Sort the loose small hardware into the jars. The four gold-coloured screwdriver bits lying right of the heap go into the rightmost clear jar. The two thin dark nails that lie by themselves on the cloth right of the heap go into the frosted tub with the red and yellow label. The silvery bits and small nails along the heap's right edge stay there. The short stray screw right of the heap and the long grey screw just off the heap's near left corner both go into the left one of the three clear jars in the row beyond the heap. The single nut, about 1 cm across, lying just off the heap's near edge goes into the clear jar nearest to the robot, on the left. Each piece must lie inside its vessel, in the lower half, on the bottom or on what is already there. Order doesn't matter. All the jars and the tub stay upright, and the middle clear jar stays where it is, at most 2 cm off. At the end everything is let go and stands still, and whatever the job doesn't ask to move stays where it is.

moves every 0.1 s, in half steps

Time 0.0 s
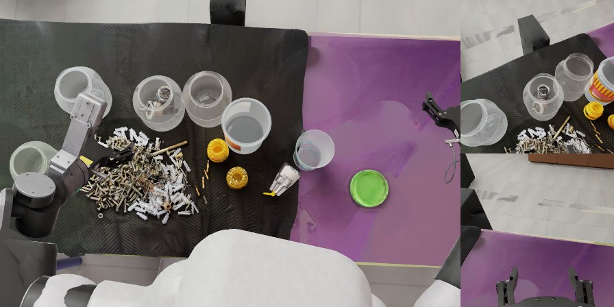C579 R609768329492556583600500509071e574731205 L445768305525581553590501456071e425708190

L508504497498514500460
L513508494496526503460
L513512494495532505463
L515512493493532505482
L513512494495532505493
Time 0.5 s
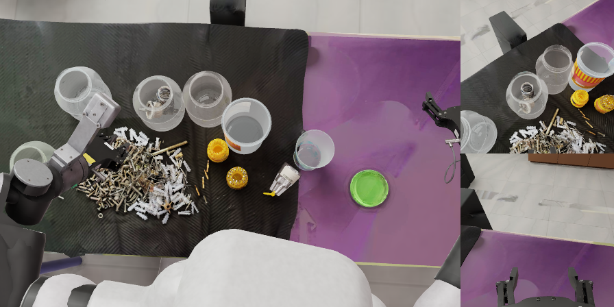C579 R609768329492556583600500509071e574731205 L448770304534583544578501438022e416705194

L515510495497532505500
L513512494495532507500
L515510495495532507500
L515510495497532505500
L515510495497532505500
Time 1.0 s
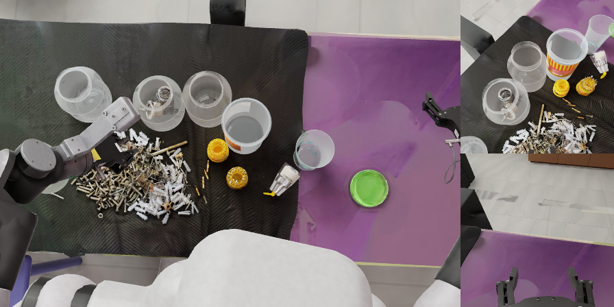C579 R609768329492556583600500509071e574731205 L453772302542586528555501416021e404701206

L513512494497532507500
L513510496497532507500
L513512496497532507500
L514510498499532506500
L515510495499532506500
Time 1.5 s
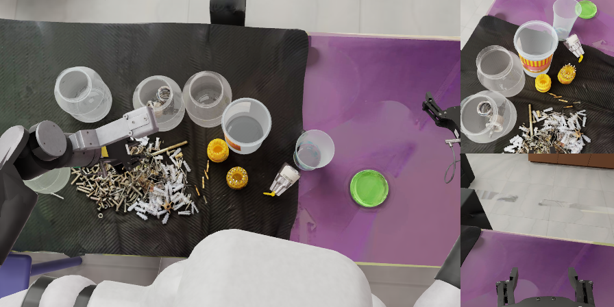C579 R609768329492556583600500509071e574731205 L457775300543589514529501404021e397697218

L515510495499532506500
L515510495499532506500
L513510496499532506500
L513510496499532508500
L514510498499532508500e489486555
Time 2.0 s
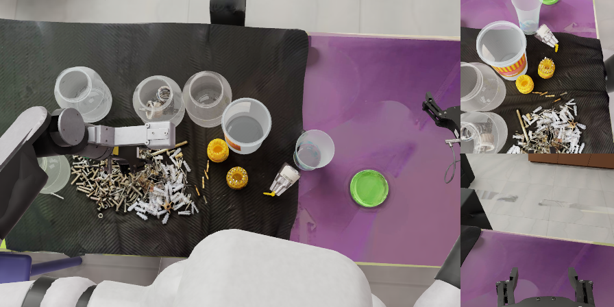C579 R609768329492556583600500509071e574731205 L461778298540592500500500400021e394696230

L516508497501532506500e491486554
L512508498501532506500
L514508498501532506500
L516508499503530506500
L518508497503530506500e504498544
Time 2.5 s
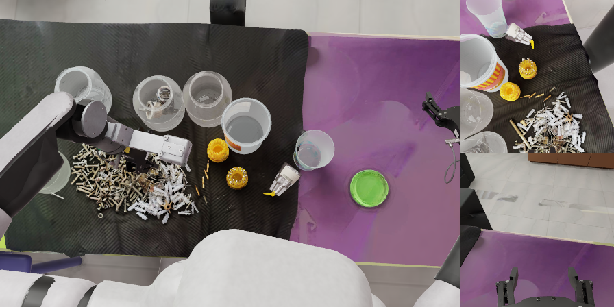C579 R609768329492556583600500509071e574731205 L464780297534594492474501404021e394696239

L518510497501532506500e504496546
L514510500503532506500
L516508499503530506500
L517508495503530506500
L520510497503532504500e509498541
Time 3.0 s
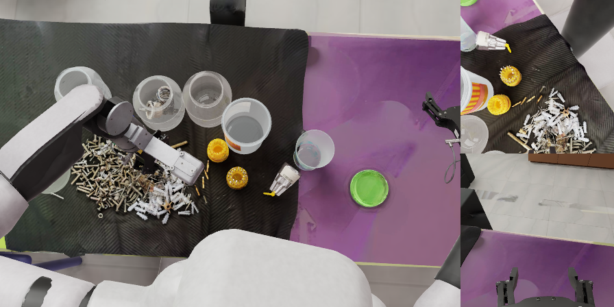C579 R609768329492556583600500509071e574731205 L469783295525596484445500417021e397698249

L520510497503532504500e508492543
L512510500505532505500
L514510498505532505500
L517510495505532503500
L520510497505530503500e512496536
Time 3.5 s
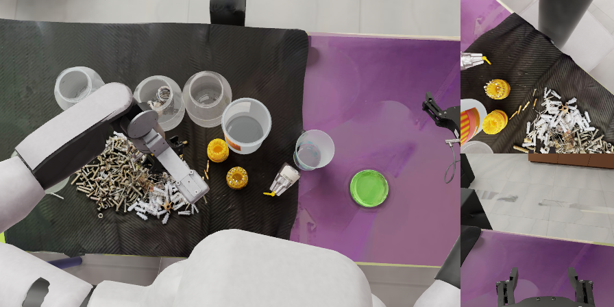C579 R609768329492556583600500509071e574731205 L472785294516597482425501434021e400699256

L517510495505530503500e511490541
L512510498505532505500
L514510498505532503500
L517510495504532501500
L515512495507532503500e514492534
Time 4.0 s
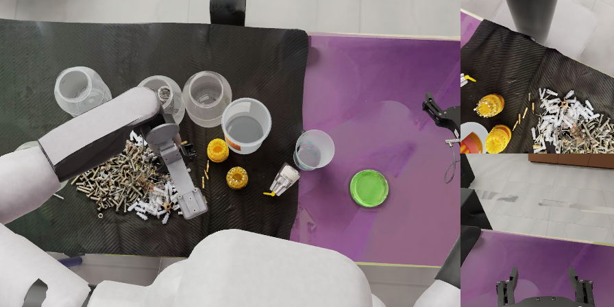C579 R609768329492556583600500509071e574731205 L476789292508598483408501460021e404700263

L517512495507530503500e513486538
L514510500507532503500
L516512497506532501500
L515512495504532501500
L515512493504532501500e515492530
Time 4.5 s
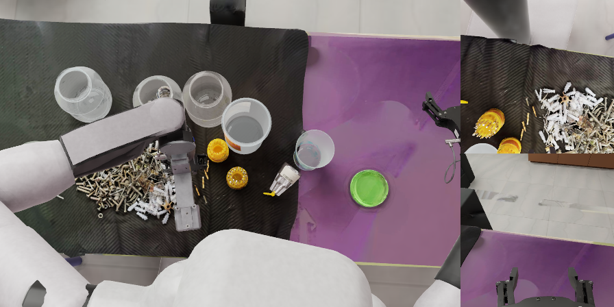C579 R609768329492556583600500509071e574731205 L480792291502599487401500488021e408700269

L516512497506530501500e514486534
L512512500508532501500
L514514498506532499500
L513516494504532499500
L511516496506532499500
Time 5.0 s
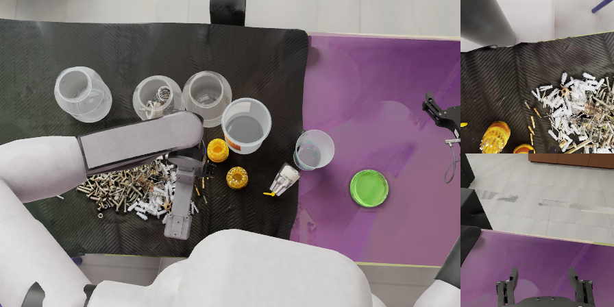C579 R609768329492556583600500509071e574731205 L483795291499600493402500518021e412699275

L511516494506530499500e514492524
L511516494506530499500e515490526
L508516501506532499500
L508516497504532499500
L504522497504520499500
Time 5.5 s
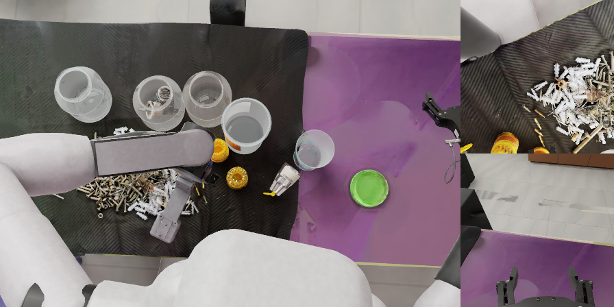C579 R609768329492556583600500509071e574731205 L485800290500600499410500543021e415698278

L502526498502508500500
L497528496500504500500
L499526496
L499522496498504500500
L499520496
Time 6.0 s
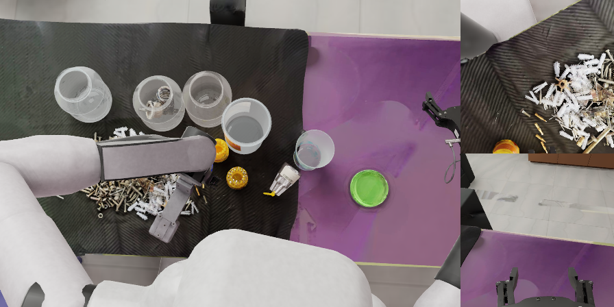C579 R609768329492556583600500509071e574731205 L486805290500600499412500547021e417700278

L500518498500504500500
L499518496
L499516496
L499514496500502500500
L500512498
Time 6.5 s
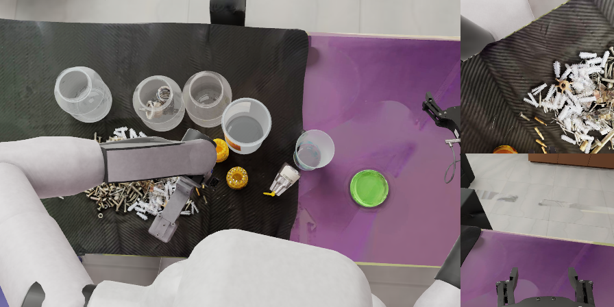C579 R609768329492556583600500509071e574731205 L486809290500600500413500549021e418701278

L500512498500502500500
L500512498
L499510496
L500510498500502500500
L500510498
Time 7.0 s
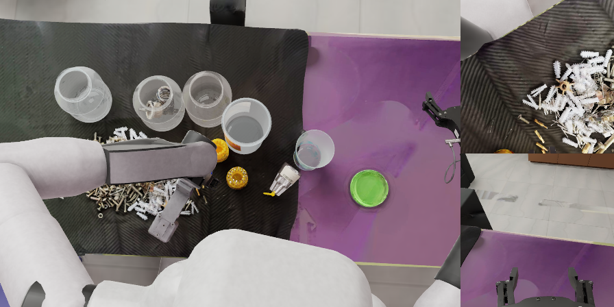C579 R609768329492556583600500509071e574731205 L486811290501600500413500550021e419702278

L500510498
L500510498
L500510498
L500512498
L500512498
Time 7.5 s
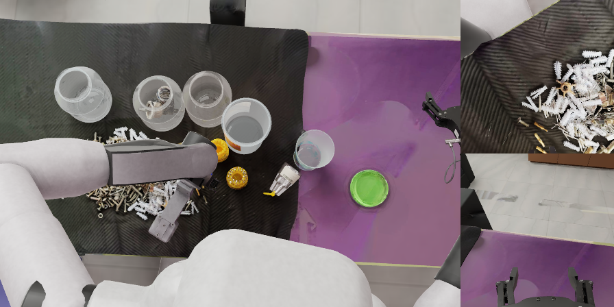C579 R609768329492556583600500509071e574731205 L486814290501600500413500550021e419703278

L500508498
L502504498
hold
hold
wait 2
L500506498500490500495
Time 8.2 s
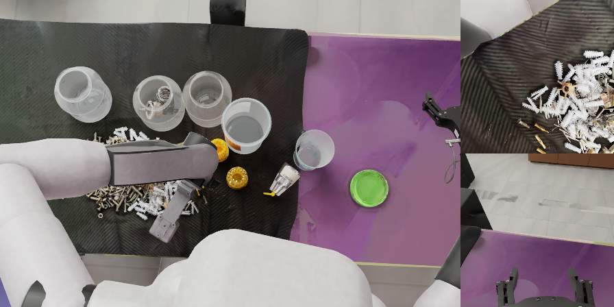C579 R609768329492556583600500509071e574731205 L486814290501600500413500549020e420704278

L500508498500478500495
L500506498498480500495
L500506498500480500495
L500508500500476502495
L499508496500480500500
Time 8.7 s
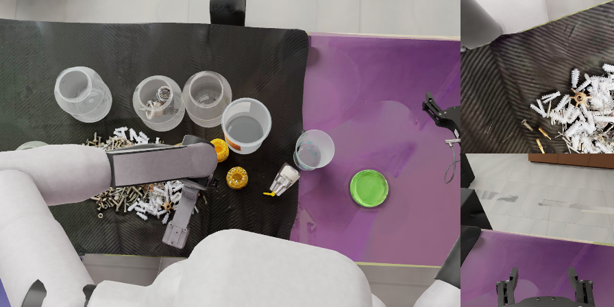C579 R609768329492556583600500509071e574731205 L486816289500600500405500531012e420706275

L502506500500480500500
L500508498500476500500
L500506500500480500500
L501506496500480500500
L502508500500476500500
